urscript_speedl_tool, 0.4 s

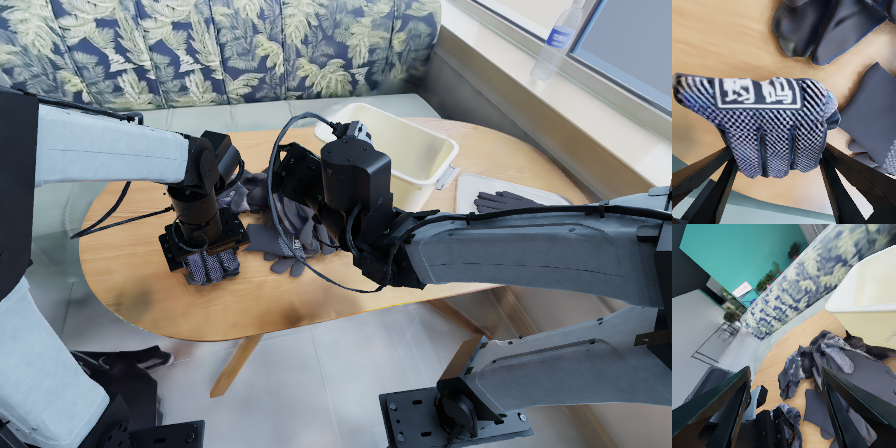R -31 330 428, -43 17 88, 73 64 24, 76. L -184 504 360, -7 99 10, 86 1 52, 82. Camera 544, 6 74 67, 100 -8 0

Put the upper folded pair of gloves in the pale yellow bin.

speedl(in_tool([0.000, 0.000, 0.000, 0.00, 0.00, 0.00]), a=5) # right
rq_move(56) # right
speedl(in_tool([0.004, 0.003, -0.069, 0.01, -0.01, 0.00]), a=5) # left
rq_move(88) # left
